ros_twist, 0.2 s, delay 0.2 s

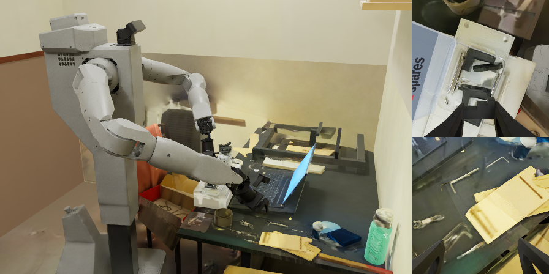R 695 -375 157, 48 39 -78, 63 -78 1, 74. L 474 -55 156, 12 -32 -94, -99 -13 -8, 30. Camera 608 -1698 933, -9 94 -34, 100 9 0

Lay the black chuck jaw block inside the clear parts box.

right_twist: {linear: {x: 0.000, y: 0.000, z: 0.000}, angular: {x: 0.00, y: 0.00, z: 0.00}}
right_gripper: {position: 0.075}
left_twist: {linear: {x: 0.001, y: -0.011, z: -0.021}, angular: {x: 0.06, y: -0.04, z: -0.04}}
left_gripper: {position: 0.024}
